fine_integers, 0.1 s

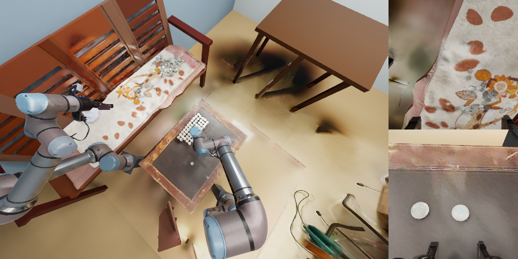R 356 -185 27, -16 -46 -87, -94 33 0, 45. L 370 539 352, 48 1 -87, -1 100 1, 88. Camera 250 -94 989, 23 9 -97, 34 -94 0
35643,-18466,2672,15637,-22003,4043,4504,37025,53950,35175,-109,26360,123,8756

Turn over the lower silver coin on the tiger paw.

36540,-16323,2462,16615,-23340,2612,4433,37026,53950,35179,-109,26360,122,8760
